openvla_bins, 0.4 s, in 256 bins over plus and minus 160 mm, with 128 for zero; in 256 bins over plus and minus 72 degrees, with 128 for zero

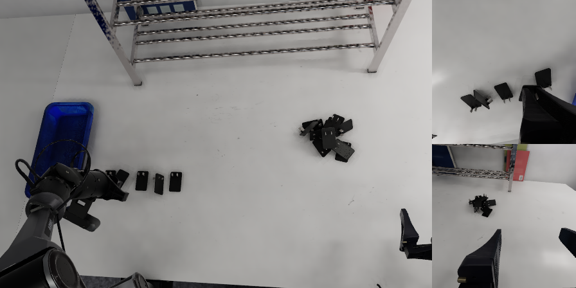R 409 131 654, 3 -70 72, 98 -12 -16, 100. L -249 98 848, 20 10 97, -90 -37 22, 14. Camera 823, -14 -39 -91

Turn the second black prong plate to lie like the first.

128 128 128 128 128 128 255 131 118 125 133 139 194 22
